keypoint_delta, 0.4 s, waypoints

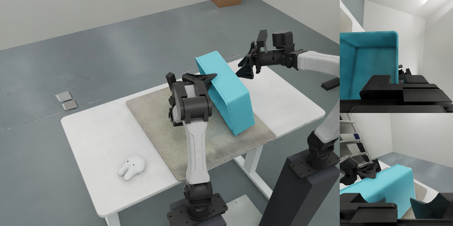R 283 751 1038, -89 33 32, 35 2 94, 74. L 175 735 975, 66 -22 72, -25 -97 -7, 5. Camera 960, 0 69 72, 100 0 0

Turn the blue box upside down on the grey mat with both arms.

R500497502498498498497497499 L499499502499504502497495501
